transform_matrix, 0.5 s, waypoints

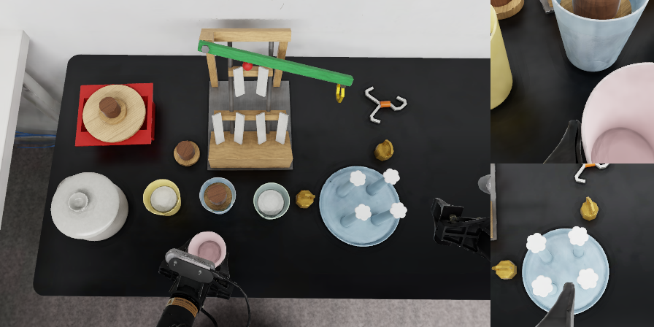R 230 -325 331, 56 -8 -82, -13 -99 0, 82. L 196 68 71, 72 -26 -64, -36 -93 -2, 73. Camera 149 -6 859, 28 -1 -96, -2 -100 0
right matrix: 0.816 -0.131 0.563 0.230 -0.105 -0.991 -0.078 -0.325 0.569 0.004 -0.823 0.331; gripper: 0.082
left matrix: 0.592 -0.360 0.721 0.196 -0.246 -0.933 -0.265 0.068 0.768 -0.020 -0.641 0.071; gripper: 0.073

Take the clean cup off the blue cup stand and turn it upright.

right matrix: 0.829 -0.124 0.546 0.227 -0.106 -0.992 -0.065 -0.322 0.550 -0.004 -0.835 0.329; gripper: 0.083
left matrix: 0.591 -0.356 0.724 0.197 -0.233 -0.935 -0.269 0.065 0.772 -0.009 -0.635 0.069; gripper: 0.064
